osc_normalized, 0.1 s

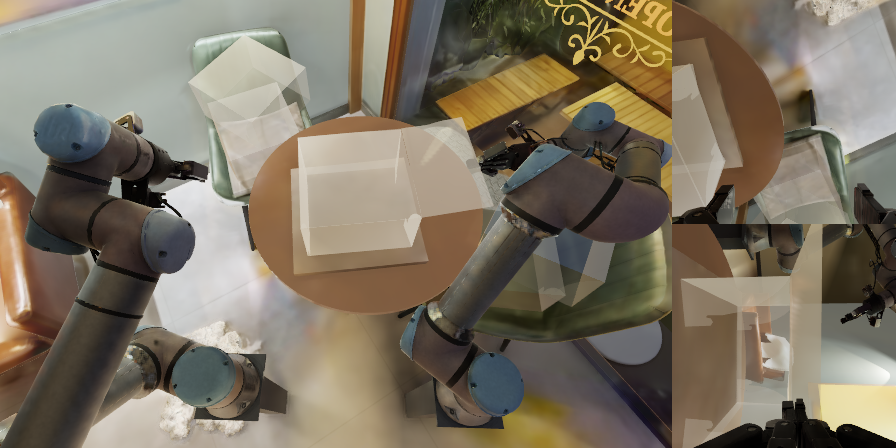R 572 -345 229, -11 99 -9, -1 9 100, 3. L 371 362 417, 46 -1 -89, 2 100 0, 88. Camera -84 6 1015, 50 3 -87, 3 -100 -2

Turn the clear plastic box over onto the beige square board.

[0.000, 0.000, 0.000, 0.000, 0.000, 0.000, 1.00, 0.000, 0.000, 0.000, 0.000, 0.000, 0.000, -1.00]
